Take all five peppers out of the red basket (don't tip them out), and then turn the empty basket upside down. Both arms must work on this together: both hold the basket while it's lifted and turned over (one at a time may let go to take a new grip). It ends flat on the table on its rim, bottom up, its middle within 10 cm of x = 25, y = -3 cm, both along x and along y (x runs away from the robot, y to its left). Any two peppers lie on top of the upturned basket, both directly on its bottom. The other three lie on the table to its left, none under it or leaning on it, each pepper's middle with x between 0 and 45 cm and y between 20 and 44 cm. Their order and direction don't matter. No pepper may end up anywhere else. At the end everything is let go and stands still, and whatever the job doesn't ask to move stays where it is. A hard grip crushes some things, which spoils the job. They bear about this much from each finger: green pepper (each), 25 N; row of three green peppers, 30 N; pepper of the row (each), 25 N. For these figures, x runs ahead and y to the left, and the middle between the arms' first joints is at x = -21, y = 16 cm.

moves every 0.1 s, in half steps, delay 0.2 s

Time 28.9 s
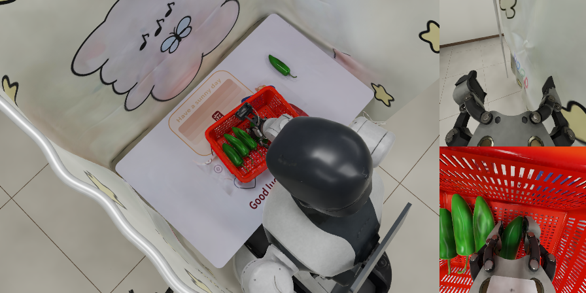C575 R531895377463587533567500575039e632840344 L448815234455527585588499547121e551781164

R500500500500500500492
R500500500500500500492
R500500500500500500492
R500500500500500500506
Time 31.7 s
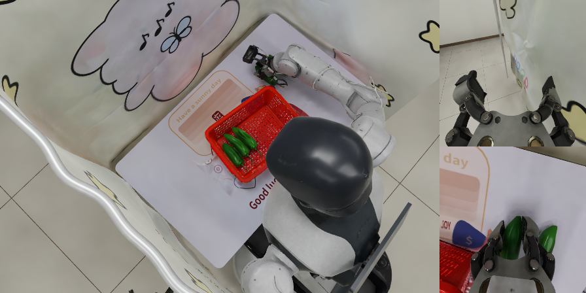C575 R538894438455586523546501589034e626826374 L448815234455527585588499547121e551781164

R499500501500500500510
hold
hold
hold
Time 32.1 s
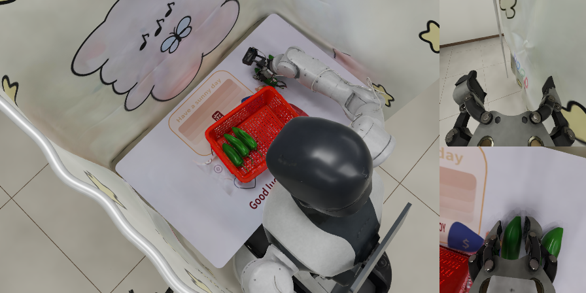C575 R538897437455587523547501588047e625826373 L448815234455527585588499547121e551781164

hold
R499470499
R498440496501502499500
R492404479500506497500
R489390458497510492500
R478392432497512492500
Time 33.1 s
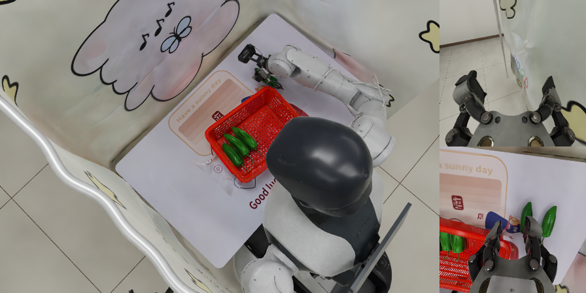C575 R535870423466591525558500581049e627823375 L448815234455527585588499547121e551781164

R472500357506504508500e514500494
R476510361507502507500
R473514359505502507500
R469534376500500506500
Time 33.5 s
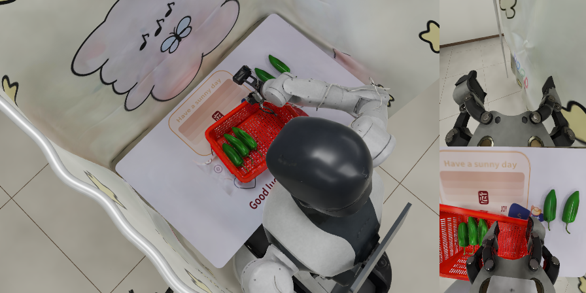C575 R529866397464588531564499577059e627825373 L448815234455527585588499547121e551781164

R466550397499498504500
R471556434
R476562455e484546440
R483558477499496499500e490542435
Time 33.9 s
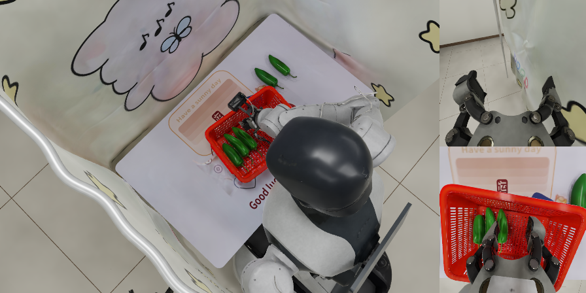C575 R523873376461586534565500576059e623831368 L448815234455527585588499547121e551781164

R487558478494498498500
R494534492
R498514496
hold
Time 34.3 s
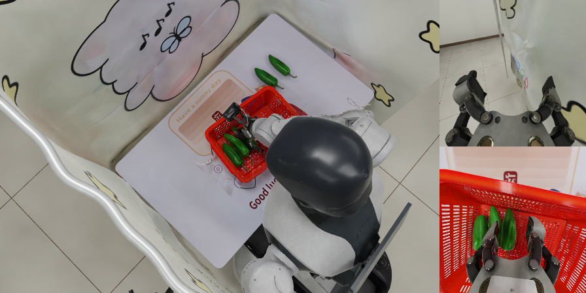C575 R519883372461586533564500577059e621838359 L448815234455527585588499547121e551781164

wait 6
R499516499500494500500
R497534497500488500500
R503544500499494499500
R504542501e505514464
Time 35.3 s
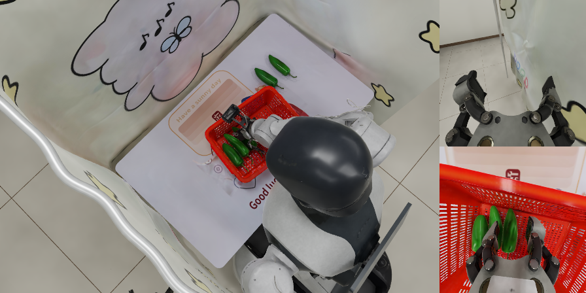C575 R518886371460586531561500579059e621838357 L448815234455527585588499547121e551781164

R503538503e505516461
R506536500
R506522502500500500495
R506510500500500500495
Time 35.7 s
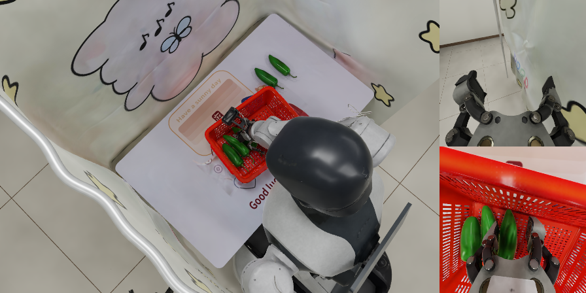C575 R518893372459586530560500580059e622840353 L448815234455527585588499547121e551781164

R503502500500500500492
R501500501500500500492
R500500503500500500492
R500500503500500500492
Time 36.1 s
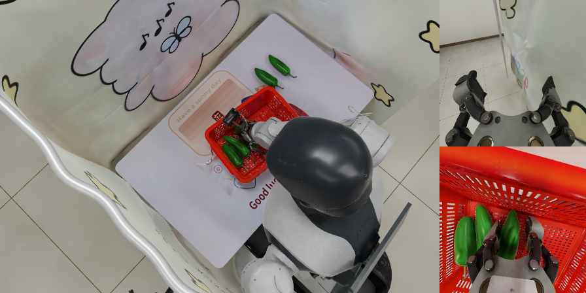C575 R519896372459586530560500580053e623840351 L448815234455527585588499547121e551781164

R500500503500500500492
R500500500500500500492
R500500500500500500492
R500500500500500500492
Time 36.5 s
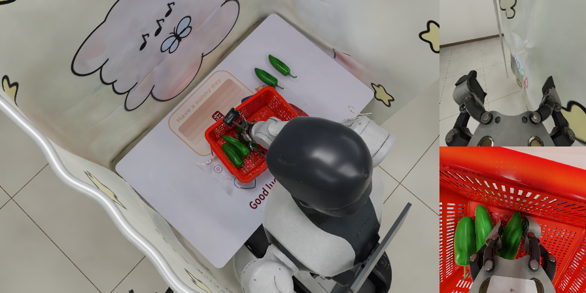C575 R519896372459586530560501580041e623840351 L448815234455527585588499547121e551781164

R500500500500500500492
R500500500500500500492
R500500500500500500495
R500500500500500500495
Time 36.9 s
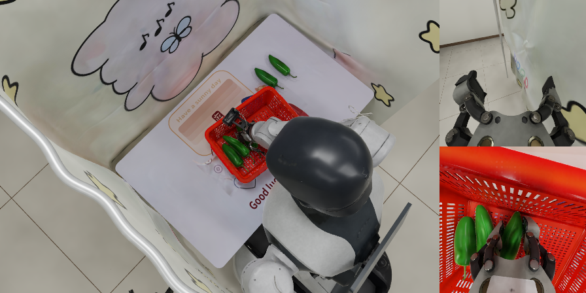C575 R519896372459586530560501580037e623840352 L448815234455527585588499547121e551781164

R497468497500500500506
R497438495500498500500
R476408476503484505500
R465400458505474507500
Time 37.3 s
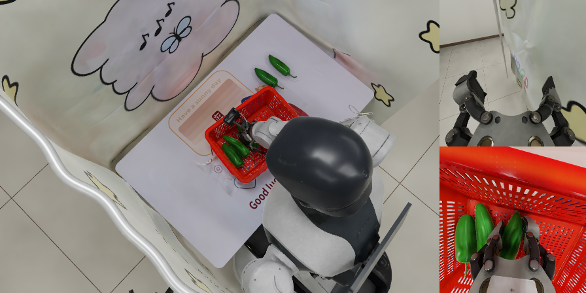C575 R520893371461587529560500580037e622840353 L448815234455527585588499547121e551781164

R452402439505466507500
R445408432503464508500
R430424422502468507500
R418436414502472504500
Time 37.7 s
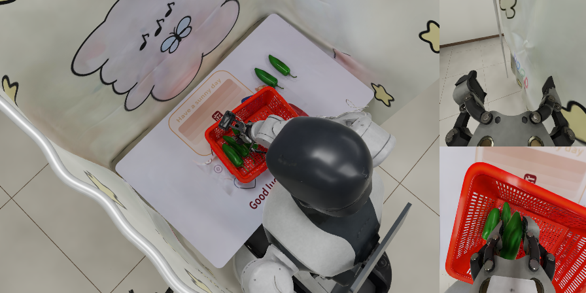C575 R515878364455586524547500588037e619839358 L448815234455527585588499547121e551781164

R402456408500478503500
R394470409500486503500
R391480409500490500500
R390482416503488497500e362456508
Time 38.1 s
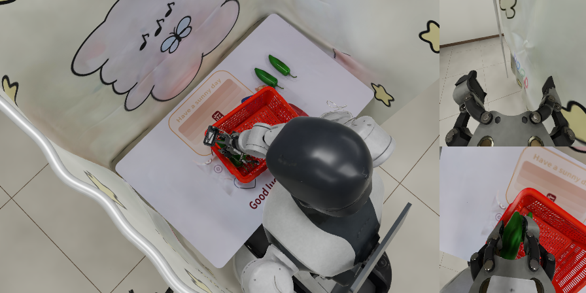C575 R498866345449585515529500596037e599839358 L448815234455527585588499547121e551781164

R389484417501490499500
R390486410500490500500
R394504406499490499500
R397522406500490497500
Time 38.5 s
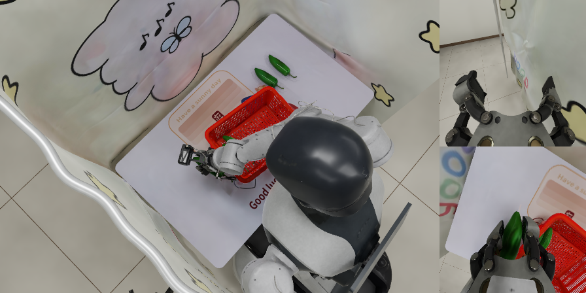C575 R477864329450586512523500597037e574833357 L448815234455527585588499547121e551781164

R411552413500490497500
R420572418499490499500
R438590434499492499500
R451596441498494496500
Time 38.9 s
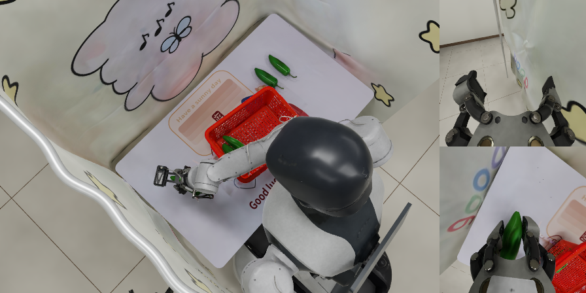C575 R457871313450586509516500599037e559829341 L448815234455527585588499547121e551781164

R471586458
R484572470500498497500
R493556483
R501550490
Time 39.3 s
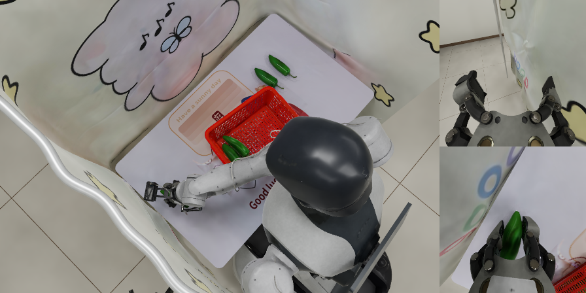C575 R448889304450586507512499599037e552825327 L448815234455527585588499547121e551781164

R502528494499500499514
R502510494499500499514
R500500494497500500510e496496510
R498498496e496496510
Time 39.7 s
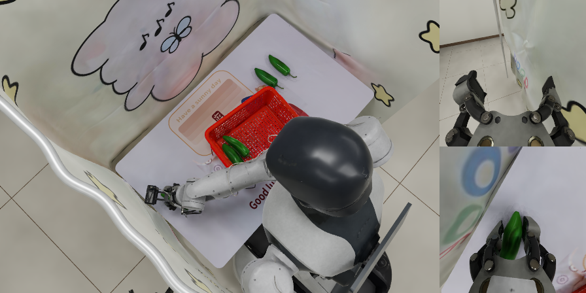C575 R447897303451587507512499599044e551824323 L448815234455527585588499547121e551781164

R496496507
R497496503
hold
hold
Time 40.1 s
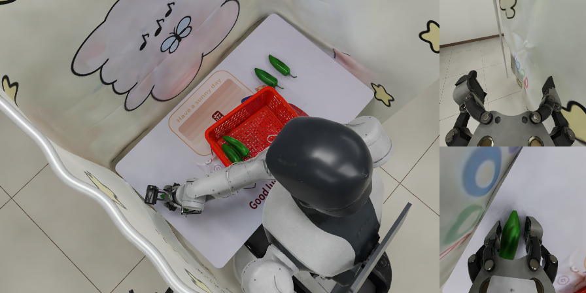C575 R447897303450587506512500599050e551823324 L448815234455527585588499547121e551781164

hold
hold
hold
hold
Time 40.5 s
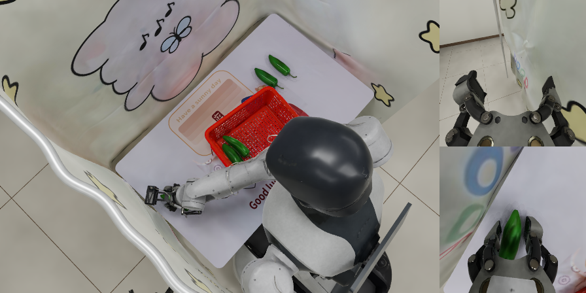C575 R448897302451587506512500599050e551823324 L448815234455527585588499547121e551781164

R502466504
R505434507
R523404531
R546394557
R564396581
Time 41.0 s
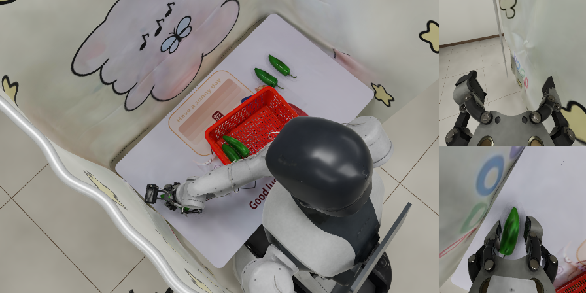C575 R449888303452587505513501599050e553825330 L448815234455527585588499547121e551781164

R570400589
R581420596503502503500
R588436602503508503500
R598472606501516501505
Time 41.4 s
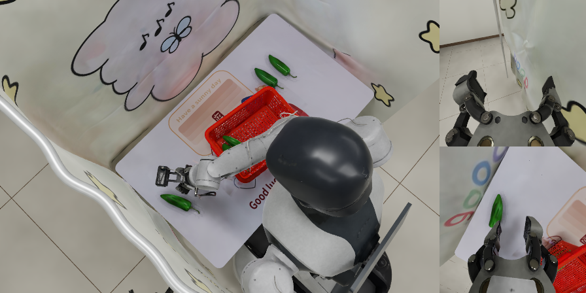C575 R463869317451587505512501599050e562828350 L448815234455527585588499547121e551781164

R600496607501520501505e594502584
R607522603500524497500e605504569
R607528603501524496500
R608532601501526496500
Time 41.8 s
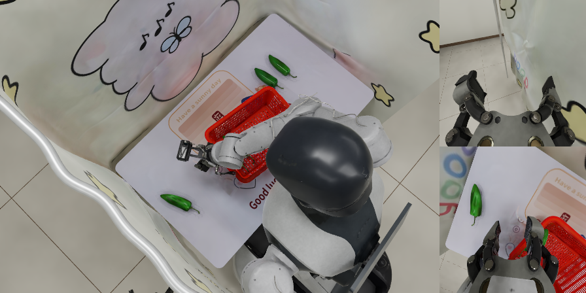C575 R481863336451586511523501597054e578829366 L448815234455527585588499547121e551781164

R608532601500526497500
R594540586500526497500
R581548577501526499500
R554558548501522499500e566522473
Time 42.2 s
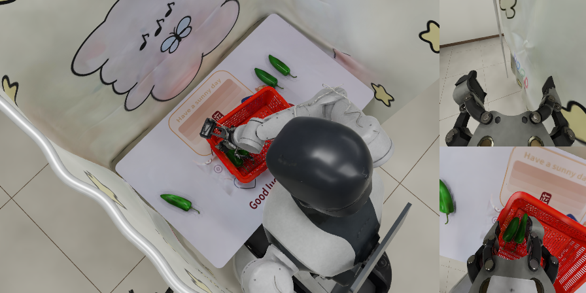C575 R501868356454587520540500592055e599829374 L448815234455527585588499547121e551781164

R533564529501520499500e541532456
R513566503497516500500
R504562498497516500500
R503538497499510499500
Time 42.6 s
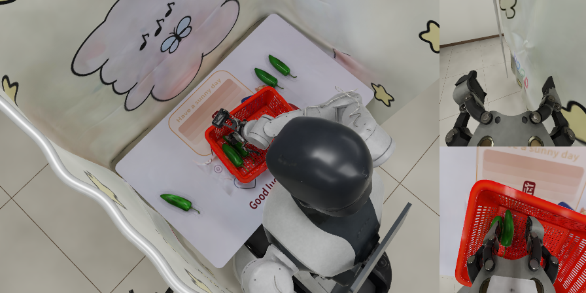C575 R509876365457586527552499585055e611831371 L448815234455527585588499547121e551781164

R503516497e500514479
R500504497e502510483
R501504496
R501504499
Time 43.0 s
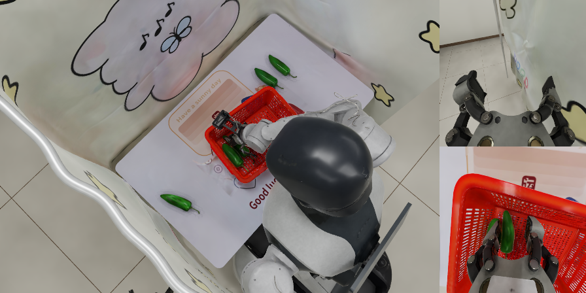C575 R509883365458586530558500582055e611835366 L448815234455527585588499547121e551781164

R503504500
hold
hold
hold
hold
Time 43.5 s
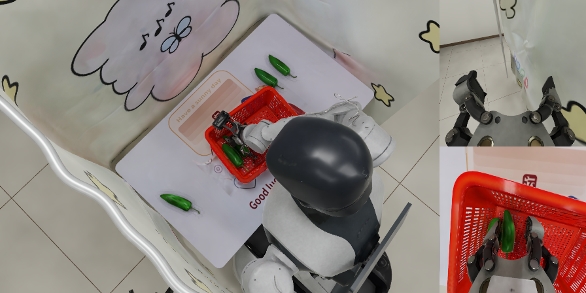C575 R510884365459586529558500581055e611836365 L448815234455527585588499547121e551781164

R497518497
R495534493499498499500
R499544492
R500542497e507526450
R504540501e511528446
R507538498
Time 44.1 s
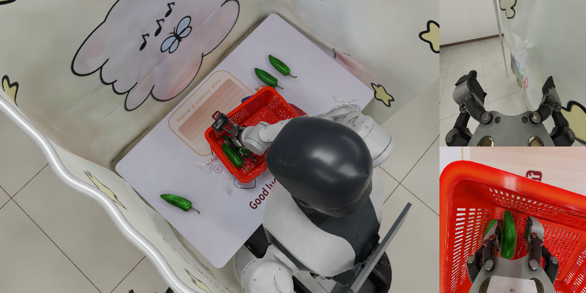C575 R509890365459586529557500582055e612838362 L448815234455527585588499547121e551781164

R506522500499502499495
R503508500500502500495
R501502499499500501492e503508479
R501500499500500500492e503508481
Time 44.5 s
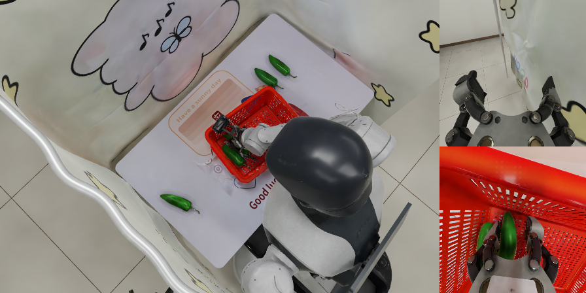C575 R510895365459587529557500582052e613841356 L448815234455527585588499547121e551781164

R501500496499502499492
R497498497500500500492
R497498503500500500492
R500500503500500500492
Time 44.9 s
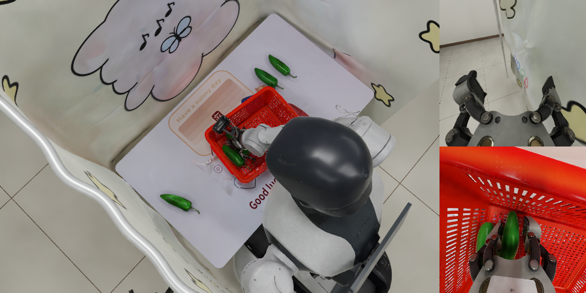C575 R510896365460587529558500582042e614842353 L448815234455527585588499547121e551781164

R501500501500500500492
R500500500500500500492
R501500499500500500492
R500500500500500500492
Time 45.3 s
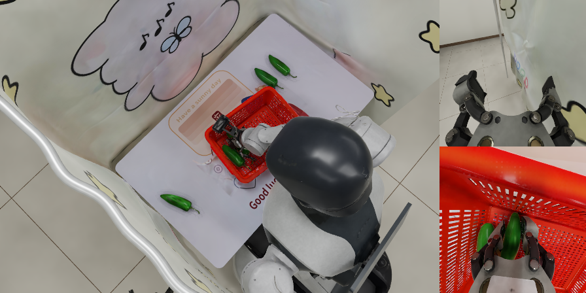C575 R510896365459587529558500582032e613842354 L448815234455527585588499547121e551781164

R501502499500500500492
R500500500500500500495
R500500500500500500495
R500470497500498500506
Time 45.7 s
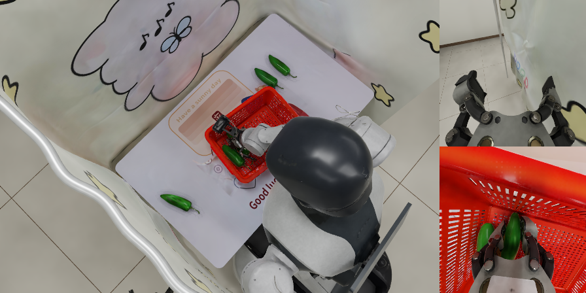C575 R510896365459587529558500582029e613842354 L448815234455527585588499547121e551781164

R500438494
R491404484502486504500
R488388468502476504500e489492522
R482388454503470503500e473492521
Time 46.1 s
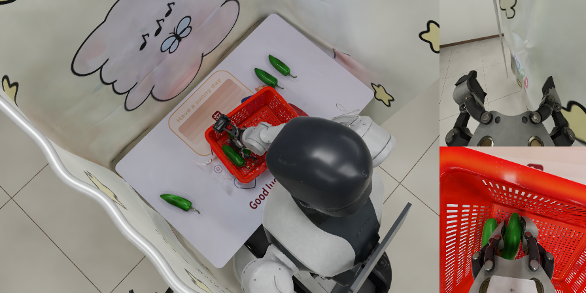C575 R510889363460588527556500583029e613841356 L448815234455527585588499547121e551781164

R471392445500468503500
R441408440502466504500
R421422451506468505500e393430590
R397448454504474504500
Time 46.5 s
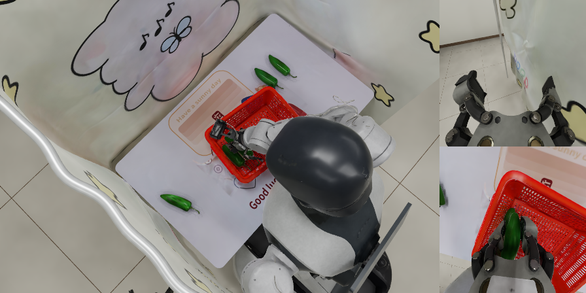C575 R507869352455588516537502593029e605837364 L448815234455527585588499547121e551781164

R381462456504478504500
R375484445501480501500
R377496439499482501500
R387524437499486501500e404482455
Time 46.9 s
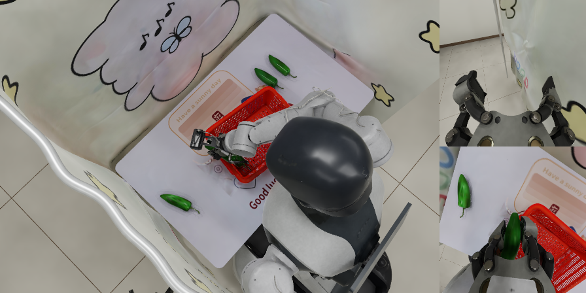C575 R487860342451587510520500598029e584829370 L448815234455527585588499547121e551781164

R394546435500488500500e416482447
R410574442501490499500
R420588440500494500500
R437598444500496497500
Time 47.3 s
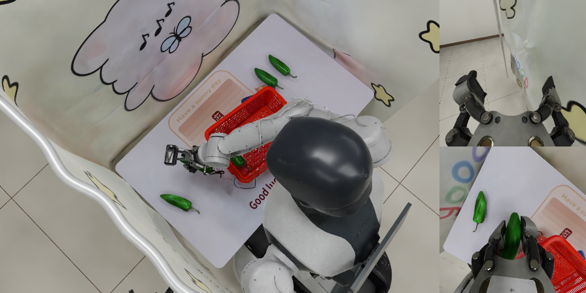C575 R465867330450586504510501600029e567826360 L448815234455527585588499547121e551781164

R447600445500496497500
R464584462
R482574476
R492560491
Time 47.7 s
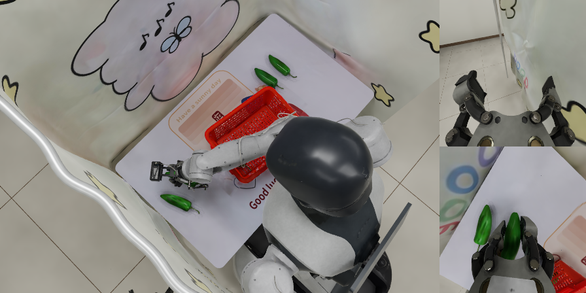C575 R452885321449586503507500600029e558827346 L448815234455527585588499547121e551781164

R500554494500498497500
R501530499499498499514
R503512500499500499514
R500502500500500500510
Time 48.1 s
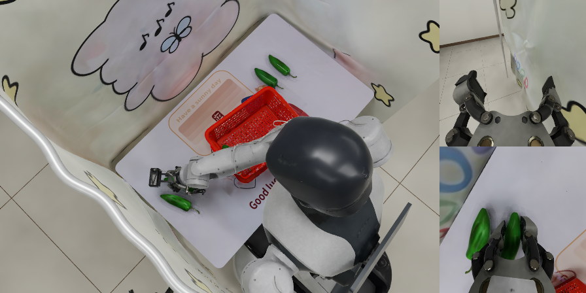C575 R450896319450586502506500600031e556827340 L448815234455527585588499547121e551781164

hold
hold
hold
R503470503500502500500
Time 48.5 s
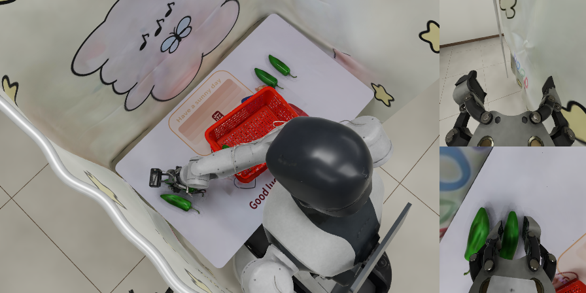C575 R450897319450587502505501600042e556827339 L448815234455527585588499547121e551781164

R504438504
R516404525501508511500
R530390545501516517500
R556402560501522517500
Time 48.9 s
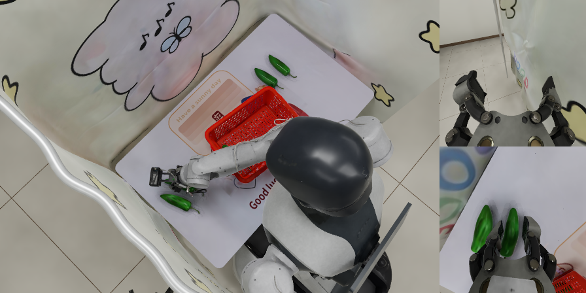C575 R452889319450587503508501600042e557827343 L448815234455527585588499547121e551781164

R569412564501526517500
R590434564500528516512
R603450562499530513512e594534535
R617478558498530506507e603538517
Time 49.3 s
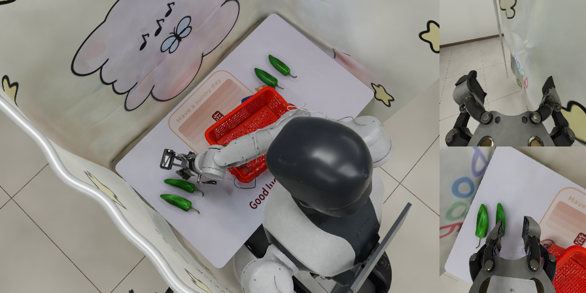C575 R463870330442580513525502597044e569831356 L448815234455527585588499547121e551781164

R622496547495530503500
R626506548496532502500
R625504549497530500500e618534476
R626510545494530500500
